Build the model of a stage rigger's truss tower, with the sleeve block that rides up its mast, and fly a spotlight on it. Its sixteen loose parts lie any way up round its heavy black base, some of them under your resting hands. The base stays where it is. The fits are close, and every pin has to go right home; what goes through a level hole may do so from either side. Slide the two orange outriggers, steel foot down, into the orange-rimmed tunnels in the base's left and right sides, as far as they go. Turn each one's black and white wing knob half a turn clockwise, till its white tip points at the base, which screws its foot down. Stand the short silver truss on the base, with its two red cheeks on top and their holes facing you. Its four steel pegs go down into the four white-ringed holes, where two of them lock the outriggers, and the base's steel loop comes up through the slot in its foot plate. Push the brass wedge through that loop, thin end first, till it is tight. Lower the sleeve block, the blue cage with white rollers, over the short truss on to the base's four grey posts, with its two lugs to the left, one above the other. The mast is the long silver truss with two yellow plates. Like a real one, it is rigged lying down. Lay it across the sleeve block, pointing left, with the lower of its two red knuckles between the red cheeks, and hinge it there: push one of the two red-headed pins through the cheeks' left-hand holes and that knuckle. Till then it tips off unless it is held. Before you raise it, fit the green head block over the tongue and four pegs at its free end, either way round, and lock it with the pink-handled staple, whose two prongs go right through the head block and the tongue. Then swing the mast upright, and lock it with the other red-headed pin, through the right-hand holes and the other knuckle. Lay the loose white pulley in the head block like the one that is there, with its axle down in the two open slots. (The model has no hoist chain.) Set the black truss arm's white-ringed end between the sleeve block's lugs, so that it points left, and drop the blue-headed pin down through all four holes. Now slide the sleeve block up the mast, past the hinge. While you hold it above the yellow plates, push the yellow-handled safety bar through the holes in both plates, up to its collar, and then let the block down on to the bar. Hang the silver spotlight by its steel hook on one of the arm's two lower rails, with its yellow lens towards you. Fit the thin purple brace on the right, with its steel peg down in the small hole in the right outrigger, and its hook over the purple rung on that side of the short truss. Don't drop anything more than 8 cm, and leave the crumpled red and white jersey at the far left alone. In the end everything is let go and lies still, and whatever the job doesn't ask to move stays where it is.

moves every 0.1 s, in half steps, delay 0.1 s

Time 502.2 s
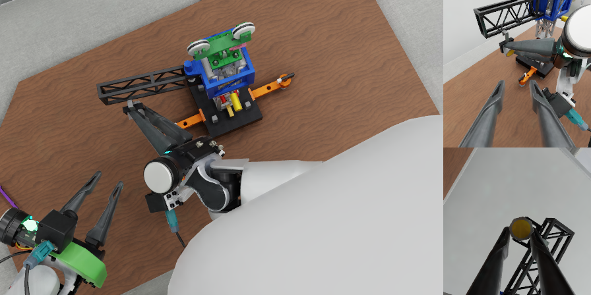C580 R471668290427509568455419462021e544649261 L465659267541525588590501457027e440619200

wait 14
R500496500
R500492500
R498490499
R499490502
R499492502
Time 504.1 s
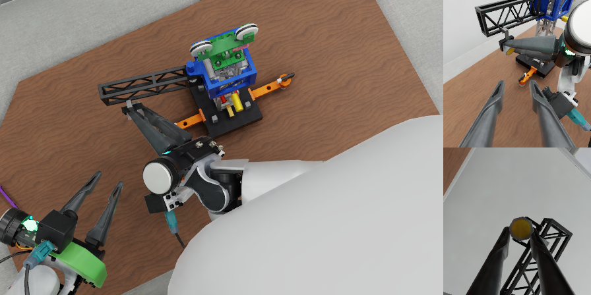C580 R471667290427509568455420462021e544649261 L465659267541525588590501457027e440619200

R499496502
hold
hold
R496496503499502502490
R495494506496502505490
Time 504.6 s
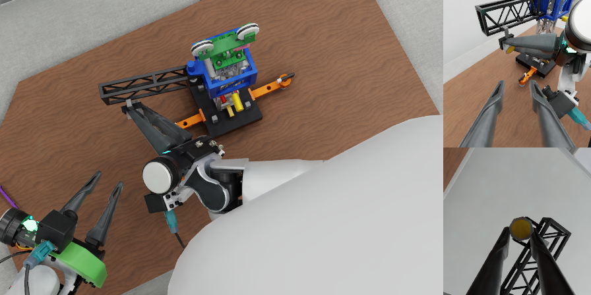C580 R471666290427509568455419462021e544649261 L465659267541525588590501457027e440619200

R493492505495504506490
R493492505496504505490
R496494505
R498498504
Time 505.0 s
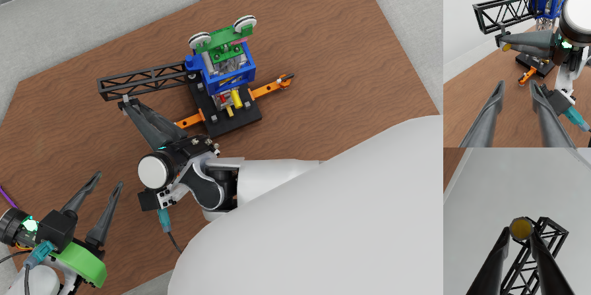C580 R470665291428509569456417465021e543648261 L465659267541525588590501457027e440619200

hold
R499502502
R500504500
R500504500
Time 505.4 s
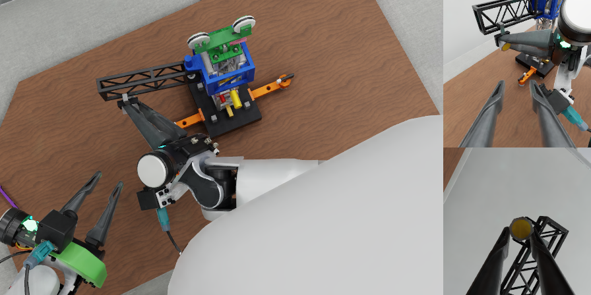C580 R469665291428509569457417465021e542648261 L465659267541525588590501457027e440619200

R500504500
R500506500e497494510
R502506501e497492510
R502504505
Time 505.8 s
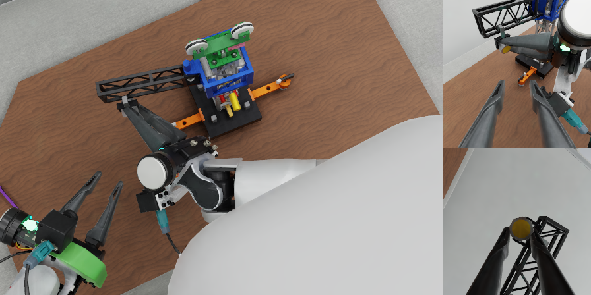C580 R469666291428509569457417466021e542648261 L465659267541525588590501457027e440619200

R502504505
R501504503
hold
hold
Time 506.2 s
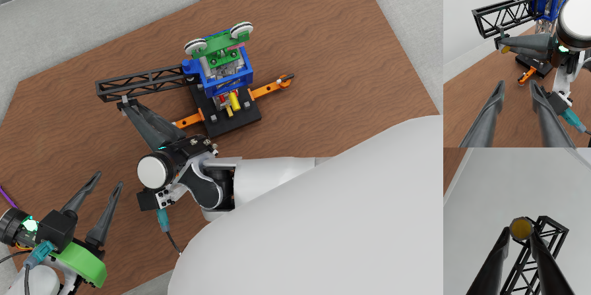C580 R469667291428508569457417465021e542647262 L465659267541525588590501457027e440619200

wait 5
R502496501
R502492501
R501490503
R501490503
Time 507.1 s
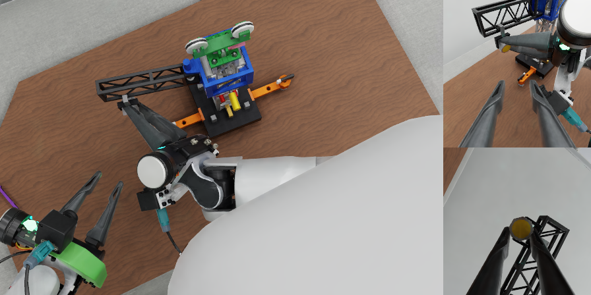C580 R469666291428509569456417466021e542647262 L465659267541525588590501457027e440619200

R500492500
R498496499
hold
R498496499
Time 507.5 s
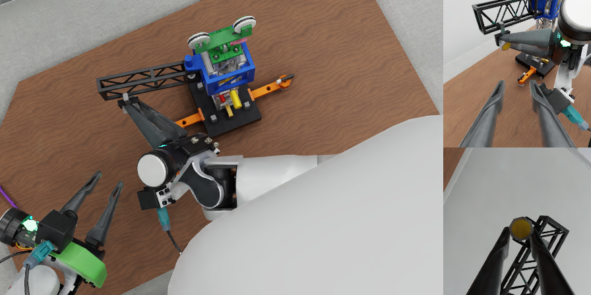C580 R470665291429509569456417466021e542647263 L465659267541525588590501457027e440619200

R498496499
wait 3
R501498494
R502498487
R503502490
